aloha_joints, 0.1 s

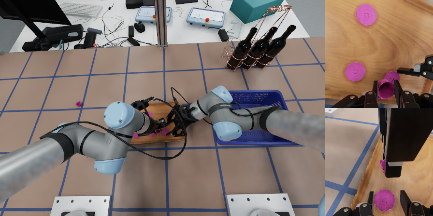R joints 95 -67 124 -136 -45 -109, 401 -9 36, -23 70 -68, 95 31 -1, 44. L joints -109 -101 -129 -28 78 -40, 394 36 64, 10 -28 -96, 32 -90 29, 28. Camera 225 -13 697, 41 3 -91, -2 -100 -5
[-1.899, -1.763, -2.253, -0.487, 1.353, -0.702, 0.31, 1.658, -1.166, 2.171, -2.372, -0.781, -1.900, 0.50]

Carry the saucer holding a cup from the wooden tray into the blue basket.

[-1.916, -1.759, -2.258, -0.481, 1.355, -0.693, 0.20, 1.658, -1.166, 2.171, -2.372, -0.781, -1.900, 0.50]
